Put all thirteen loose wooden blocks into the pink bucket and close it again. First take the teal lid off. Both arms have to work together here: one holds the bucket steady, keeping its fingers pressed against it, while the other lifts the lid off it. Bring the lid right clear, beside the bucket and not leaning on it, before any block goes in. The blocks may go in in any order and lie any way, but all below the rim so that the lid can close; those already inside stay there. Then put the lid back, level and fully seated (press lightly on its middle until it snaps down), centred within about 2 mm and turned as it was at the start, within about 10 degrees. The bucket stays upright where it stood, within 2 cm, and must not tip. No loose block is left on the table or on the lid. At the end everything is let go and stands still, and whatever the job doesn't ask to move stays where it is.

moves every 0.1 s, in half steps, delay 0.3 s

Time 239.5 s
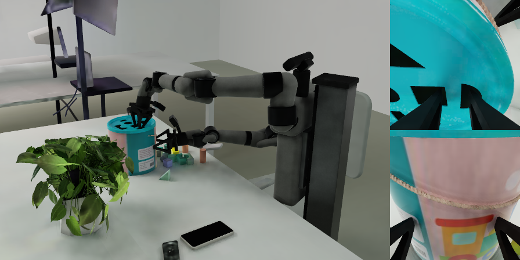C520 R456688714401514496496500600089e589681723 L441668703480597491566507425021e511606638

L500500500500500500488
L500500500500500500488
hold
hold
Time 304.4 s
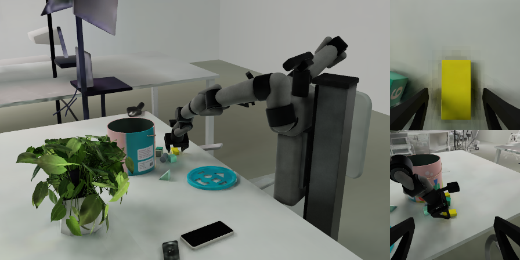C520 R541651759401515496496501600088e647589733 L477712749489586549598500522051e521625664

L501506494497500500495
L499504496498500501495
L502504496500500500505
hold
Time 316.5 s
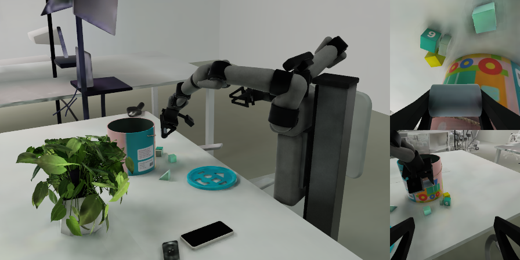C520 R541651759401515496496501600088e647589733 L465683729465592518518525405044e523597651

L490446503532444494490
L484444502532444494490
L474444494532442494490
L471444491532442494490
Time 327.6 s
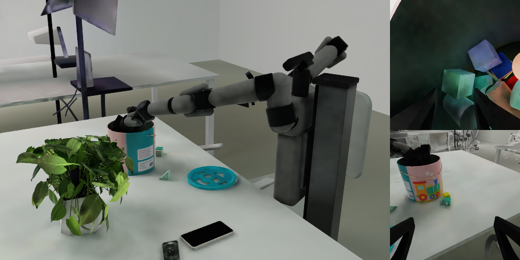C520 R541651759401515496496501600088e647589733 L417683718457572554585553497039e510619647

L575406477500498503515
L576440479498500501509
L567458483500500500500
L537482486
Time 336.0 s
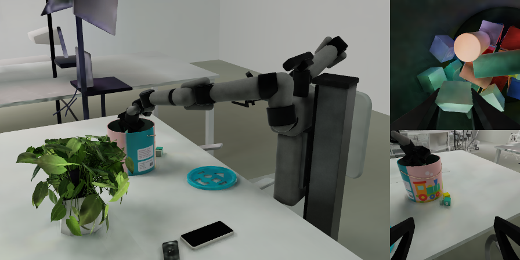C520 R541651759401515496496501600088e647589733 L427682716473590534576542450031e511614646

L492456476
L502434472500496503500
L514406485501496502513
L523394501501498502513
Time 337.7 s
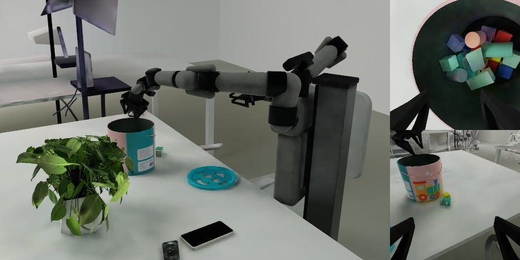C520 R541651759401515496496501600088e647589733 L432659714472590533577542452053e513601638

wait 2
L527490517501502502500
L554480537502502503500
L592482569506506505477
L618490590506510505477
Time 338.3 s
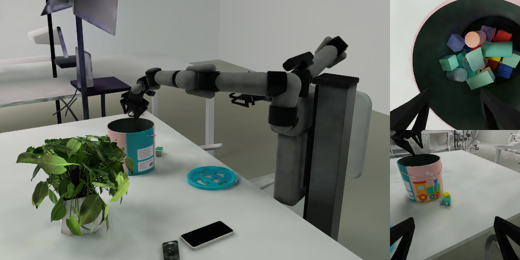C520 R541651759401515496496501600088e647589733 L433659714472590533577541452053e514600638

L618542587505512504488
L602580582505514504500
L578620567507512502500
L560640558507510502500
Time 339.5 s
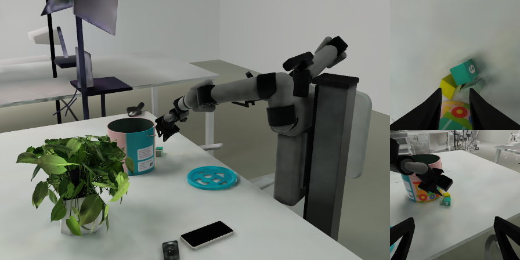C520 R541651759401515496496501600088e647589733 L463695744472586544568550446029e513617651

L505502506
L505502506
L504502505
L502502503
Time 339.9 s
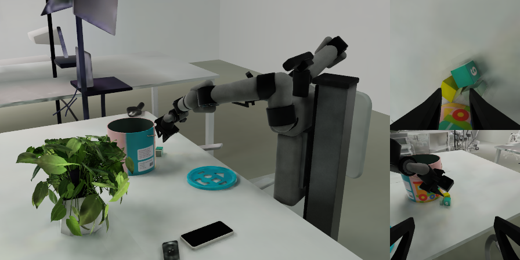C520 R541651759401515496496501600088e647589733 L462696745472585544568550446029e513618652

hold
hold
hold
L489526505500498500471
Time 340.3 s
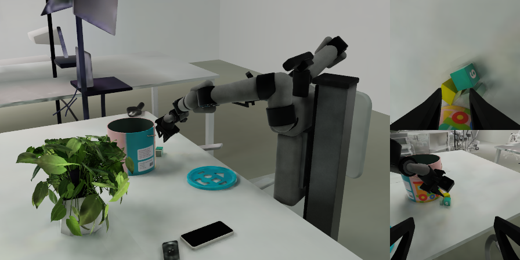C520 R541651759401515496496501600088e647589733 L463696746473585544568550446029e513619652

L480552510500498500471
L477562509500496500484
L478554511
L488532511
L502522506
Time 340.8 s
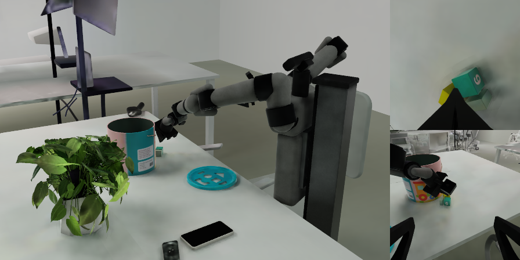C520 R541651759401515496496501600088e647589733 L460702747472585545568551447000e514623656

L492514489497496500500
L481514474497494500500
L494518472497494500500
L513520473
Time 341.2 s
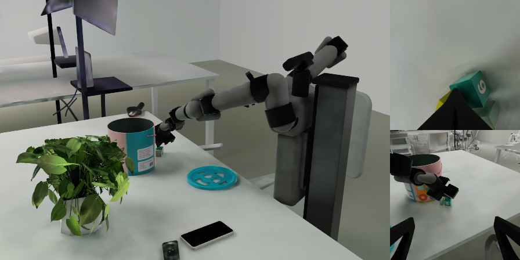C520 R541651759401515496496501600088e647589733 L457707749471584545568551447000e516628660

L527520473
L537520476
L541520478
L542520479
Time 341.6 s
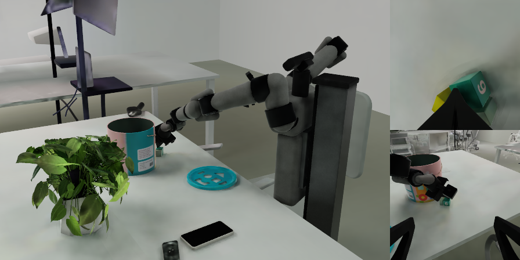C520 R541651759401515496496501600088e647589733 L458707748469584545568553449000e515627658

L543520478
L543520478495500496500
L541520478495500496500
L536520478495498496500
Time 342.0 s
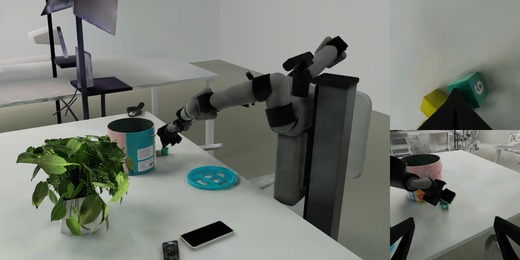C520 R541651759401515496496501600088e647589733 L465707746469583545568553450000e513625654

L523506481
L511494482
L499466471496496495500
L490442463498492494500
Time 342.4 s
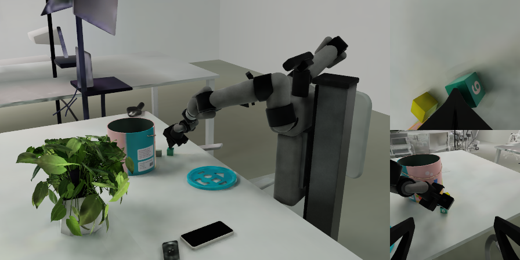C520 R541651759401515496496501600088e647589733 L472707745469584545568553449000e513623651

L485438456504478475540
L492456451509466454540
L490472453509462449540
L488482457508462450530
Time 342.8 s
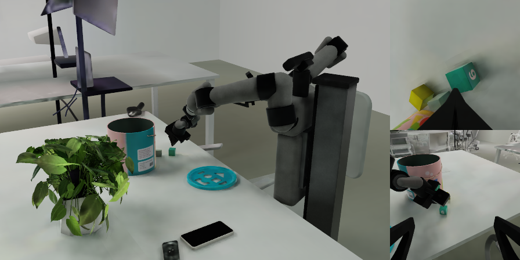C520 R541651759401515496496501600088e647589733 L475701741475586544574547451004e511618647

L503504480508468450516
L513526498506472451507
L514536509504482468500
L512536516501490484500
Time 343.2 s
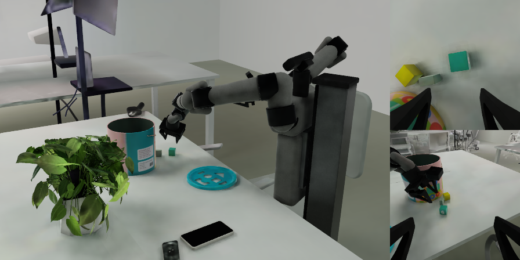C520 R541651759401515496496501600088e647589733 L474694735492588547593523473052e508615639

L509520513500496493500
L504506505
L496500495
L495500494
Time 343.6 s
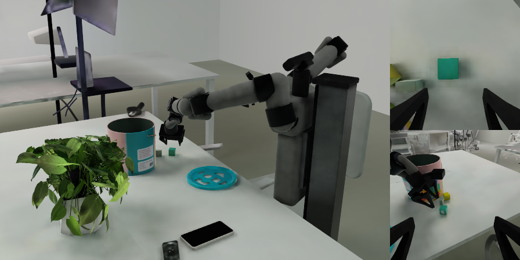C520 R541651759401515496496501600088e647589733 L476699737505586550599502486058e507621641

L496500495
L496500495
L496500495
L498500497
hold
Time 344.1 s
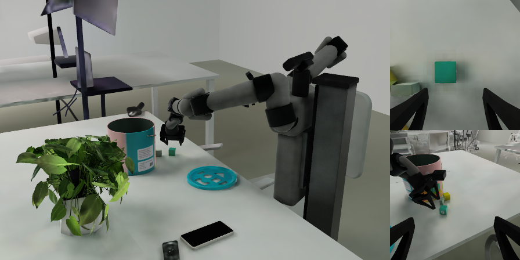C520 R541651759401515496496501600088e647589733 L477699738506586550599501486058e508622642

L494520509501498512494
L489540518502498523494
L495554531503500520500
L505560538501502512500
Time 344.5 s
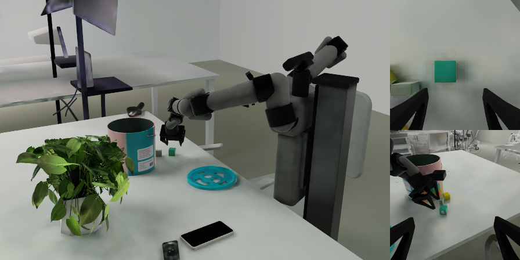C520 R541651759401515496496501600088e647589733 L476700738505586550599502487057e508623642

L500544530502500506500
L498530521
L495514514
L499508508
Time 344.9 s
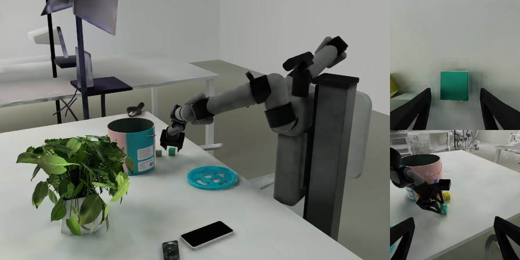C520 R541651759401515496496501600088e647589733 L474709742495586550599512488052e509628647

L505504506501502502471
L505502506501502502471
L502500503501502502484
L504500505501502502495
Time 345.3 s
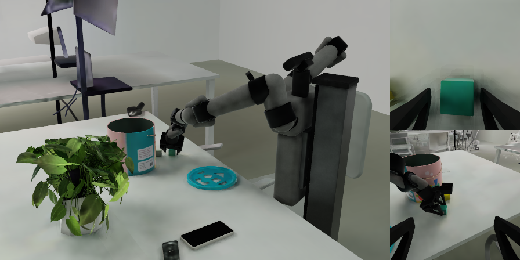C520 R541651759401515496496501600088e647589733 L473712744494586551598514489046e510631650

L502502503501502502495
L502502503500500500495
L504502502500500500505
hold
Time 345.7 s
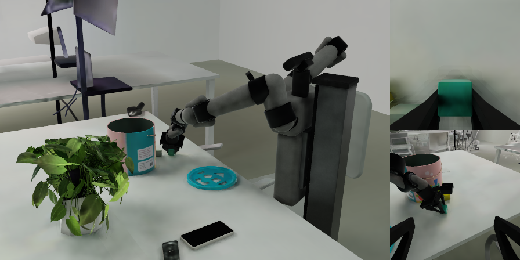C520 R541651759401515496496501600088e647589733 L473712744494586551598514489029e510631650

hold
L498502497
hold
L495470489500498500490
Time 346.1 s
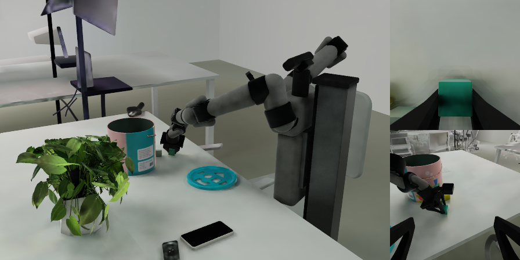C520 R541651759401515496496501600088e647589733 L474712745494586551598514489029e510630650

L489440481
L488388484505490504490
L495356486509480506490
L494344495515472504490
L481344494520464503490
L451356481518462504490
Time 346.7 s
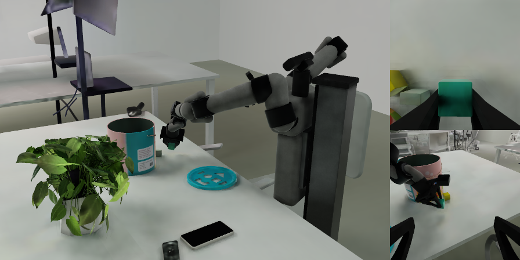C520 R541651759401515496496501600088e647589733 L473703741493586551599513492029e509626645

L434364474516464505490
L406378467511476505490
L386392462505490504490
L370454454
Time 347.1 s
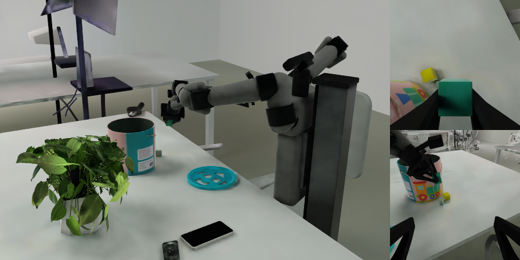C520 R541651759401515496496501600088e647589733 L469671740477578558597513520029e507614637

L374508456498500501490
L407568478
L438596503
L472596516501504494490
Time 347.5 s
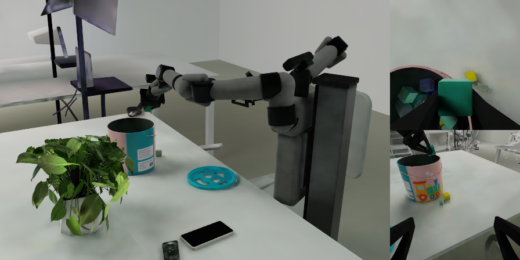C520 R541651759401515496496501600088e647589733 L444656731470575559594516529029e508609636

L487584517
L489556508503500498490
L491540501
L497516502501500502514
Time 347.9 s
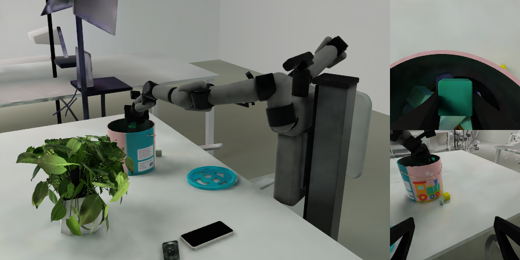C520 R541651759401515496496501600088e647589733 L431672728470576557595515529029e508616644

L500500503501500502512
L494486495500500503509
L482478486500498503500
L484454485501496504500
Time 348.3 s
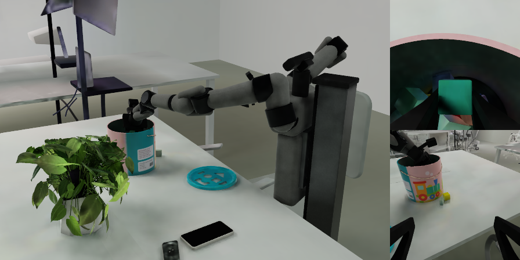C520 R541651759401515496496501600088e647589733 L429681729471576558595514529031e508620647

L489430488501496504500
L516410478497498500500
L548404475494498495500
L562422470489498491515
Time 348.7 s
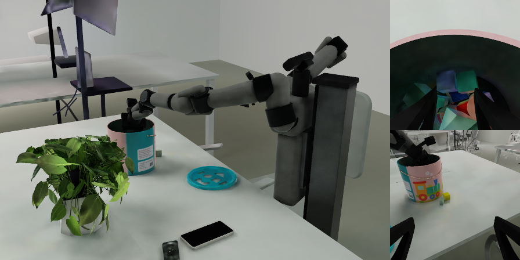C520 R541651759401515496496501600088e647589733 L427678726469576557594515531039e508618645

L564444468487498489515
L560466476490500490508
L555476484492502493500
L529482489
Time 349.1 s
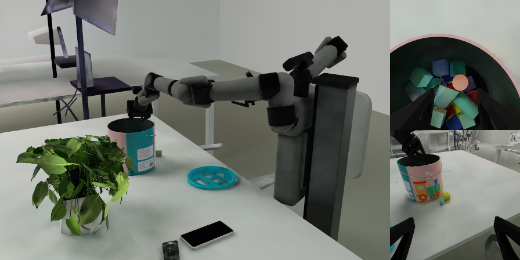C520 R541651759401515496496501600088e647589733 L436666722472580553594512532046e508610637

L506486495
L498490497
L499492498
L500492500
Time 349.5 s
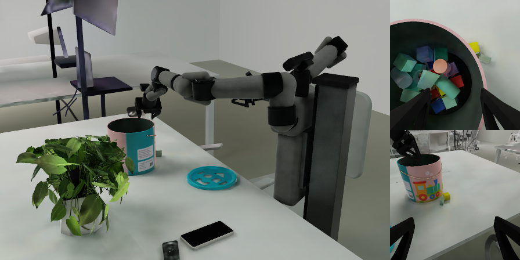C520 R541651759401515496496501600088e647589733 L447662719478585548595507531053e509605632

L500492500
L500492500
L500494500
L500498497
Le495506494
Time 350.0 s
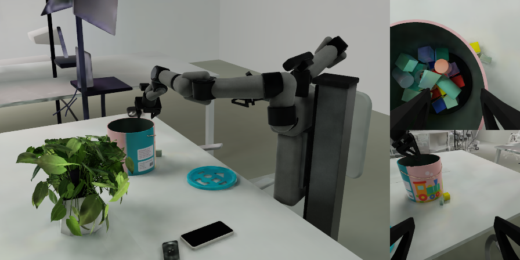C520 R541651759401515496496501600088e647589733 L447661719477584548595508531053e509605632

hold
hold
L500506500
hold
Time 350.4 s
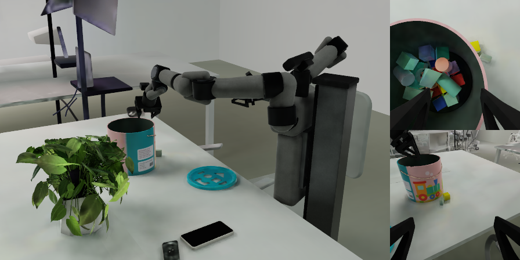C520 R541651759401515496496501600088e647589733 L447661718477585548595508531053e509605632

hold
hold
hold
hold
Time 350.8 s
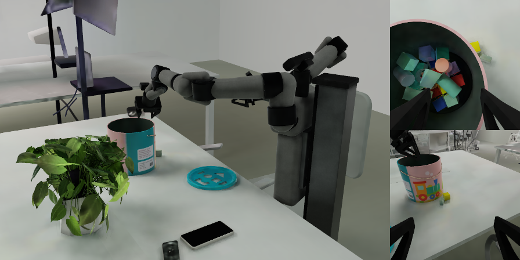C520 R541651759401515496496501600088e647589733 L447661718477585548595508531053e509605632

hold
hold
L524500520495512506500
L551500539488524511500
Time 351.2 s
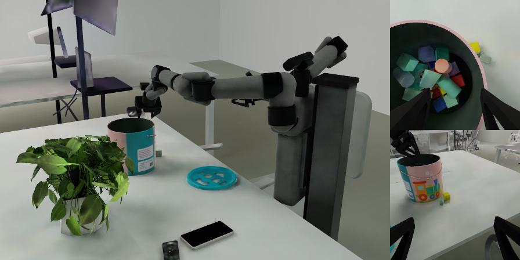C520 R541651759401515496496501600088e647589733 L447661719477584548595508531053e509605632

L563504546480540517500
L563500546475550520500
L548500535473550524500
L541502529473550524500
L537510527475550523489
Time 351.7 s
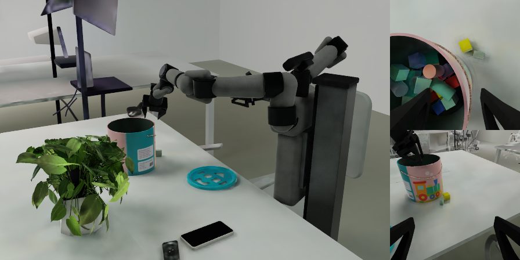C520 R541651759401515496496501600088e647589733 L454663724477587543597520511053e510604634

L535516524474550522489
L529522519472550523495
L526526518470552524500
L523530515470550524500
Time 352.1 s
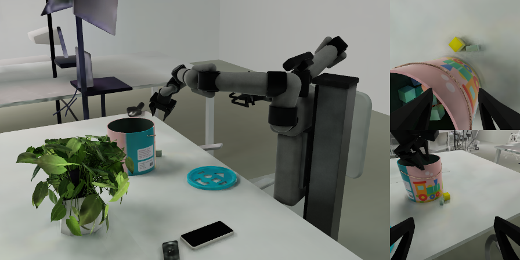C520 R541651759401515496496501600088e647589733 L461665729475591534589535473045e514600639

L521532515472550523500
L519536513474548522500
L517540510473546520500
L513544511472546523500
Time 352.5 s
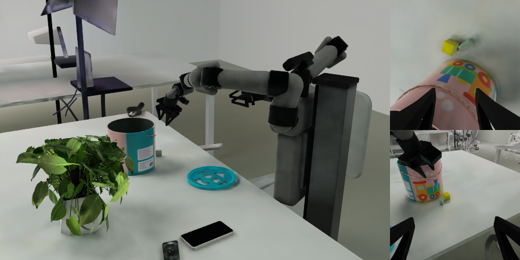C520 R541651759401515496496501600088e647589733 L465671732470592526570540440042e516599643

L509544513475546523500
L513550515474548522500
L511556515474548522500
L505566514475544520500
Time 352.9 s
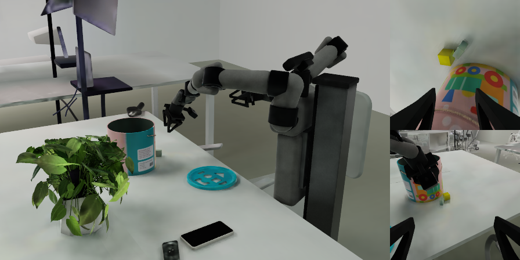C520 R541651759401515496496501600088e647589733 L469680734463591521537535414042e518600647

L498570514477542519500
L481558511484524512500
L471544508494510505500
L478520504
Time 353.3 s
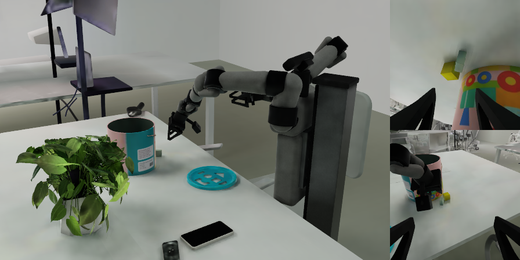C520 R541651759401515496496501600088e647589733 L471692738454587519497520402042e520605654

L494508499
hold
hold
hold
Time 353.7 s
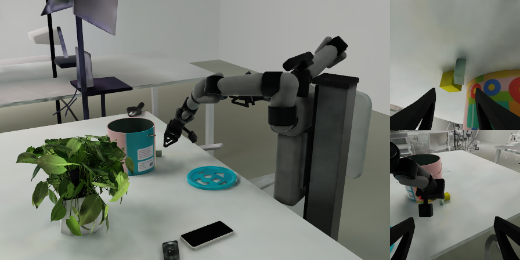C520 R541651759401515496496501600088e647589733 L467699739452586518489514402042e520612658

hold
hold
hold
hold
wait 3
